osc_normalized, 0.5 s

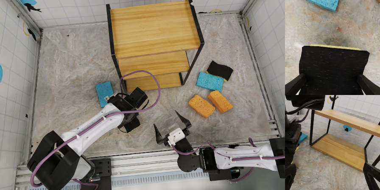R 156 -38 152, 91 38 -14, 40 -88 24, 96. L 208 131 57, 15 9 -99, 52 -85 0, 57. Camera 28 58 873, 32 -2 -95, -9 -100 -1

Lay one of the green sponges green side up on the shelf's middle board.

[0.000, 0.000, 0.000, 0.000, 0.000, 0.000, -1.00, 0.131, -0.339, 0.286, -0.121, -0.117, -0.003, -0.09]
